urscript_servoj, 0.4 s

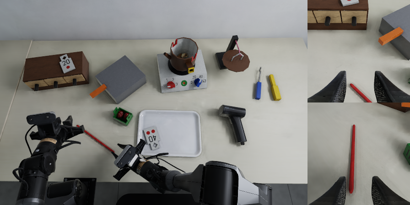R joints 89 122 -50 29 -43 -10, 154 168 58, 48 77 -42, 85 -53 -1, 32. L joints 9 41 -19 -7 22 8, 226 341 182, 78 14 -61, 17 -98 0, 35. Camera 0 -1 855, 41 5 -91, 5 -100 -3
servoj([1.5465, 2.1332, -0.8774, 0.5129, -0.7546, -0.1749]) # right
rq_move(171) # right
servoj([0.1641, 0.7102, -0.3272, -0.1290, 0.3802, 0.1415]) # left
rq_move(163) # left

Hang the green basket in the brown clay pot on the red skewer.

servoj([1.5787, 2.1672, -0.8978, 0.5501, -0.7934, -0.1968]) # right
servoj([0.1641, 0.7078, -0.3247, -0.1281, 0.3840, 0.1415]) # left
rq_move(162) # left
